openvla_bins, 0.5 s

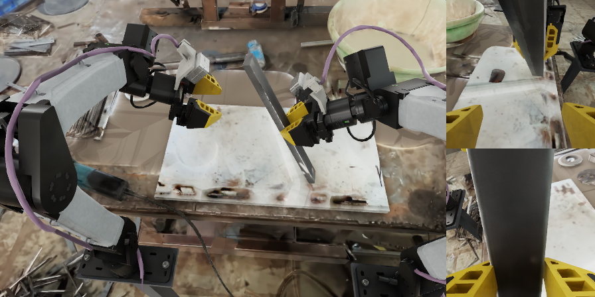R 136 -47 663, -83 19 53, 27 -70 66, 37. L -15 -96 649, 94 22 26, 0 78 -63, 71. Camera 703, -7 -57 -82

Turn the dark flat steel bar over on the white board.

128 119 118 144 84 148 0 161 127 113 130 167 112 193
